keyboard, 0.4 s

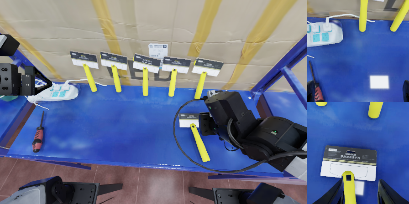R 188 436 198, -2 80 60, 100 -5 9, 38. L -344 271 230, 2 83 56, 100 0 -4, 96. Camera 550, -1 85 52, 100 1 0

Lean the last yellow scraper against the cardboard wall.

R> a5 f6 s19 k6 q2 x3
